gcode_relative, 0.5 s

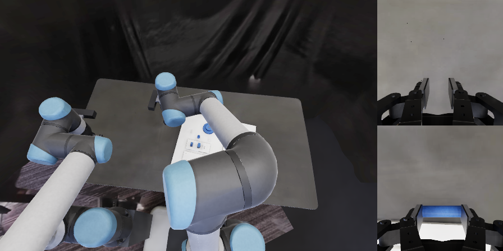R 495 76 80, 0 0 -100, 100 -9 0, 46. L 310 381 140, 0 -1 -100, 0 -100 1, 25. Camera 40 -42 951, 44 3 -90, 10 -100 2

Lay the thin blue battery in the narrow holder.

T1 G91 G1 X-118.5 Y-196.7 Z17.0 A0.0 B0.1 C-1.6 S5.7
T2 G91 G1 X0.0 Y0.0 Z0.0 A0.0 B0.0 C0.0 S25.0
